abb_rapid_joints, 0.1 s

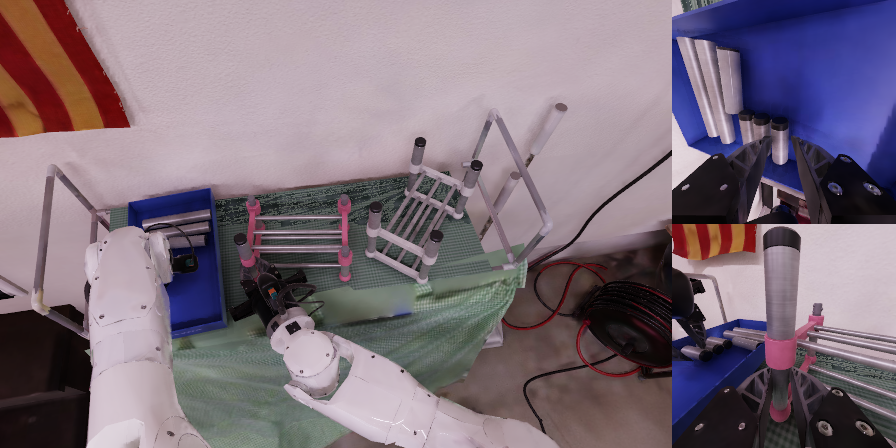R joints -35 -106 24 -43 51 7 -30, 635 234 41, 89 38 -24, 39 -92 -2, 16. L joints -13 -69 76 -31 -60 -1 -51, 644 418 28, 33 20 -92, -94 -5 -34, 30. Camera 264 126 813, 49 -8 -87, -16 -99 0
T_ROB_R: MoveAbsJ [-35.0,-105.9,23.6,-42.8,50.9,6.9,-30.1], vmax, fine, tool0;
T_ROB_R: g_MoveTo 16.0;
T_ROB_L: MoveAbsJ [-12.7,-68.8,76.0,-31.0,-60.1,-1.4,-50.6], vmax, fine, tool0;
T_ROB_L: g_MoveTo 30.3;

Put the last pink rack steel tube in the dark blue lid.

T_ROB_R: MoveAbsJ [-35.0,-106.0,23.6,-42.7,50.9,6.8,-30.1], vmax, fine, tool0;
T_ROB_R: g_MoveTo 0.0;
T_ROB_L: MoveAbsJ [-12.8,-69.0,75.9,-31.2,-60.2,-1.2,-50.4], vmax, fine, tool0;
T_ROB_L: g_MoveTo 29.2;
